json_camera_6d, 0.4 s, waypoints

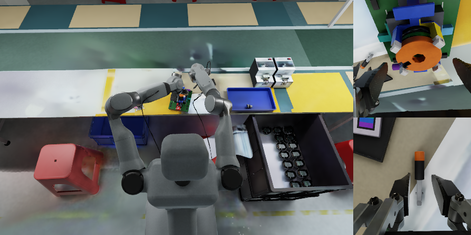R 203 -205 1502, 22 34 91, 52 76 -40, 29. L 27 -180 1377, 14 0 99, -97 -22 14, 78. Camera 1257, 0 -47 -88
{"right": {"position": [0.203, -0.205, 1.502], "rotation": [0.828, -0.561, 0.011, 0.517, 0.755, -0.403], "gripper": 0.029}, "left": {"position": [0.027, -0.180, 1.377], "rotation": [-0.222, 0.975, 0.028, -0.965, -0.224, 0.137], "gripper": 0.078}}

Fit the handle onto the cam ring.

{"right": {"position": [0.208, -0.201, 1.517], "rotation": [0.828, -0.561, 0.009, 0.517, 0.756, -0.403], "gripper": 0.030}, "left": {"position": [0.027, -0.180, 1.377], "rotation": [-0.221, 0.975, 0.029, -0.965, -0.223, 0.137], "gripper": 0.078}}
